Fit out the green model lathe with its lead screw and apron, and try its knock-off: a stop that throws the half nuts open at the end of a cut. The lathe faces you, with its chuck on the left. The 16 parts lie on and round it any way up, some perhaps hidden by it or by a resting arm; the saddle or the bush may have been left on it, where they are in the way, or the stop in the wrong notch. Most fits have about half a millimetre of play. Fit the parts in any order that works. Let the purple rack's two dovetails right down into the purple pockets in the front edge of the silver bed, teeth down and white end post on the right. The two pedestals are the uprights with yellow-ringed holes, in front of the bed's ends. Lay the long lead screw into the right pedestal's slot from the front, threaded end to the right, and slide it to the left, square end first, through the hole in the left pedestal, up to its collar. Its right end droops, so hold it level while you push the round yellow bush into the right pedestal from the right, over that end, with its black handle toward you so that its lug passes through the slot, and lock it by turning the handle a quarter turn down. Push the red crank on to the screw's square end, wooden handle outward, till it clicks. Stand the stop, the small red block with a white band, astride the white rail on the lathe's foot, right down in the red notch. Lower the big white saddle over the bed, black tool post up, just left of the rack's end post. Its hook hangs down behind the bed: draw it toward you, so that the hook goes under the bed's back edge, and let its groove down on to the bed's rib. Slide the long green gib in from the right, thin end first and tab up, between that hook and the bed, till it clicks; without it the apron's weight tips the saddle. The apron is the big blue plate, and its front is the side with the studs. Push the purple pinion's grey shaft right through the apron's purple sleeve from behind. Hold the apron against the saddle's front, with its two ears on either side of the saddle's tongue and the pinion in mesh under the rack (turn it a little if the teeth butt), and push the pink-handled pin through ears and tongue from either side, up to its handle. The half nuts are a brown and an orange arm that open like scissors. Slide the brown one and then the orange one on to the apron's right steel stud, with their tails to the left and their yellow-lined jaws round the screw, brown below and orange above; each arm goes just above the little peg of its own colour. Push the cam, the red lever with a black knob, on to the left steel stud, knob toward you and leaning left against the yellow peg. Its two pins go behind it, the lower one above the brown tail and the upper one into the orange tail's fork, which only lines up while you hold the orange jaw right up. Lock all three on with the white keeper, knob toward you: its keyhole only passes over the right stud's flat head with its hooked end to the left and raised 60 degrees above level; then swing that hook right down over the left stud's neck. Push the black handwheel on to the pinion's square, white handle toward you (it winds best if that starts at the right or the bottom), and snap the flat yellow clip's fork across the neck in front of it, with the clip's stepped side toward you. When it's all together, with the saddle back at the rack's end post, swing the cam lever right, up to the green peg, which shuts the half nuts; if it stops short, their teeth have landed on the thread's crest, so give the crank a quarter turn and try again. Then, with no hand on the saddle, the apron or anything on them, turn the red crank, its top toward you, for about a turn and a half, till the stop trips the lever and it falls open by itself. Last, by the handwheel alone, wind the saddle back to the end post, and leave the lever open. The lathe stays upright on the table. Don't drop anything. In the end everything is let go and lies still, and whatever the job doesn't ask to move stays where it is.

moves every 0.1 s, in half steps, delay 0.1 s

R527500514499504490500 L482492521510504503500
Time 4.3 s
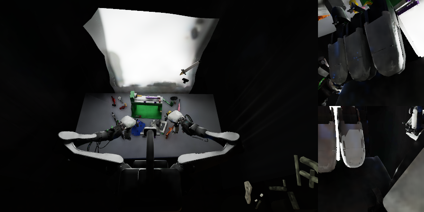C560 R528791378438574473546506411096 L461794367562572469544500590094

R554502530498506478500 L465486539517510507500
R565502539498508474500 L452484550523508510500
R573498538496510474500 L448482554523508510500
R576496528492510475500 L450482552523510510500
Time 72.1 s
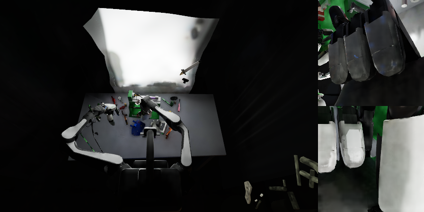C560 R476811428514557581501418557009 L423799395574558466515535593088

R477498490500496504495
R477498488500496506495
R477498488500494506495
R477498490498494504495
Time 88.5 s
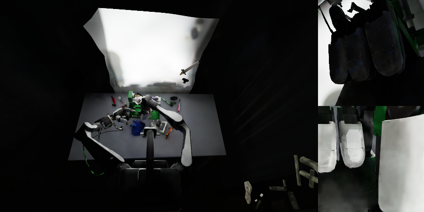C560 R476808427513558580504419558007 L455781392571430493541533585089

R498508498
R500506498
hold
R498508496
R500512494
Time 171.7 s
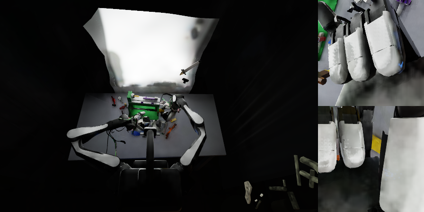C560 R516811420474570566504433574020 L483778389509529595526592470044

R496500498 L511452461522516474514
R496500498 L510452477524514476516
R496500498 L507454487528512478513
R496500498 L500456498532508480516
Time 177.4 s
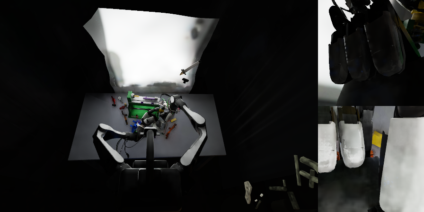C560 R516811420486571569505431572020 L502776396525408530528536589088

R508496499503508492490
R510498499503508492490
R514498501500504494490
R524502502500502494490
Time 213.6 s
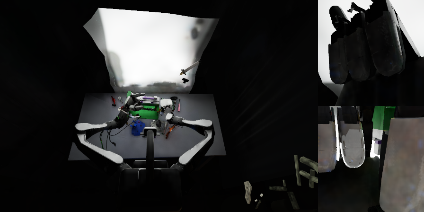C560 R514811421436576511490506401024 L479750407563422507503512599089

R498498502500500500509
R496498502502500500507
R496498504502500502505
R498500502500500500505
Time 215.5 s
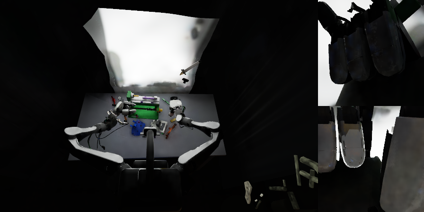C560 R535811420436576511490507401029 L460770403589463528484534593038

R512498499 L452542526485496517478
L449546532484496519486
L451544536485496517481
L451544540485494515485
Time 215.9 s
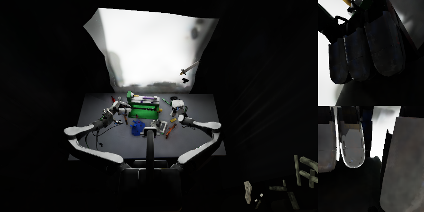C560 R537811420436576512490507401029 L451778408592478533478541588009

L449544542485494515493
L468528528491496509500
L470528530491496507500
L463536537487496509500
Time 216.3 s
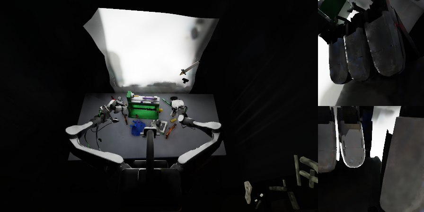C560 R536811419436576511490506401029 L443785414592488537472546584000

L456544545485496511500
L469526534492496505500
L473526536492496505500
L469536542487498507500
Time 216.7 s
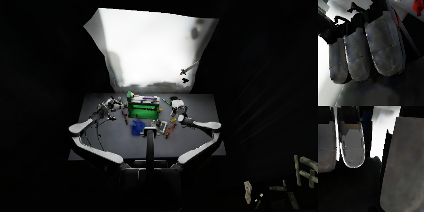C560 R536811419436576511490506401029 L436791421592496540467551580000

L464544551485496509500
L475528536492496505500
L485530541492500503500
L488538551488504503500
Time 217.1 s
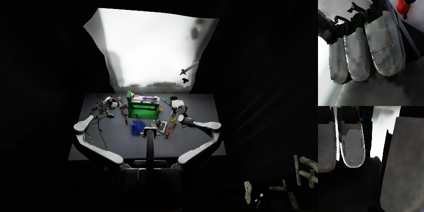C560 R536811419436576511490506401029 L431798428591504540464555576000

L487542567486502501500
L492526548492500499500
L524516530
L549512520496502498500
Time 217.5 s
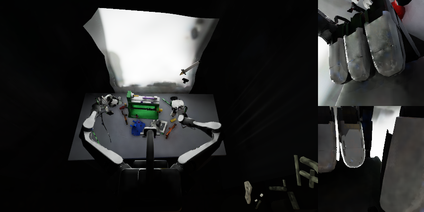C560 R536811419436576511490506401029 L429803437591507540464559572000

L561508509
L564502501
L541500495
L532498497
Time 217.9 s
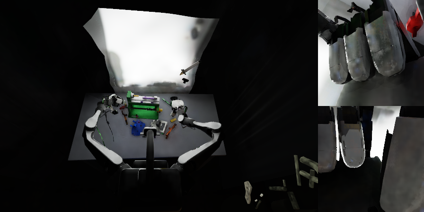C560 R536811419436576511490506401029 L439804438592507538466561572000

L528500498
L522500498
L522500496
L522500498502502500500
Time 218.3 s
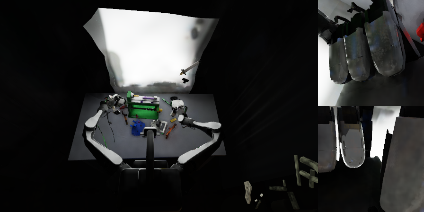C560 R536811419436576511490506401029 L442804438592507539465560571000

L524498498
L524500496
L530500496
L535500495
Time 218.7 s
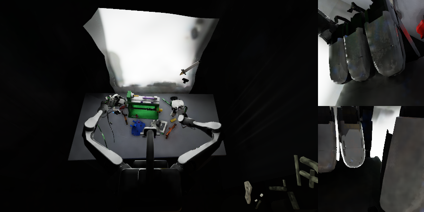C560 R536811419436576511490506401029 L442804438591509539463559572000

L541500493498504496500
L545500493498504496500
L543500493498506494500
L543500493499506492500
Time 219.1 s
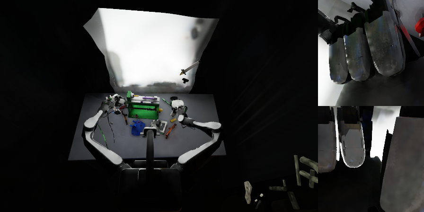C560 R536811419436576511490506401029 L442804438591511540462558572000

L542500495499504492500
L542502495499504492500
L542502495499504492500
L542500495499504492500
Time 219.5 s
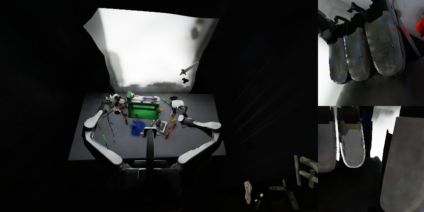C560 R536811419436576511490506401029 L442804438591511540462558572000

L539500495498504494500
L537500495498504494500
L537500495500504494500
L537502495500504494500
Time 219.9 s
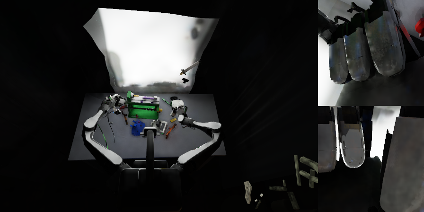C560 R536811419436576511490506401029 L442804438591511540461559571000

L537502495498506494500
L537500495498506494500
L537500495498504494500
L537502495498504494500
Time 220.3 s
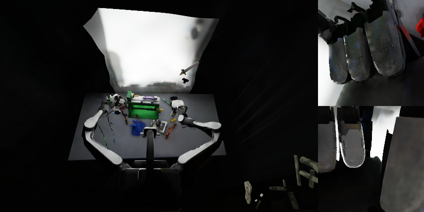C560 R536811419436576511490506401029 L442804438591511540462558572000

L537502495500504494500
L537500495500504494500
L537502495498504494500
L535502495498504494500
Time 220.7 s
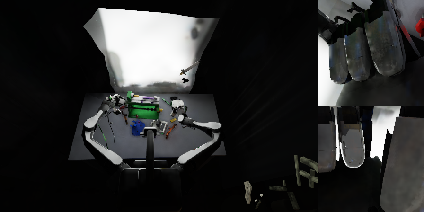C560 R536811419436576511490506401029 L442804438591511540462558572000

L535500495498504494500
L535498495498504494500
L535494495499504492500
L534490497500504494500
L530488496500504494500
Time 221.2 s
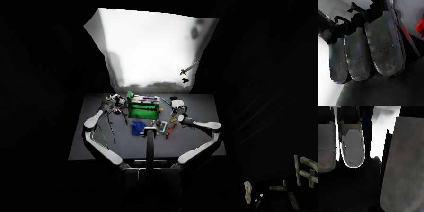C560 R536811419436576511490506401029 L443804438591511540462559572000

L536490497500504494500
L540492497499502492500
L542492497501502492500
L546492498501504490500
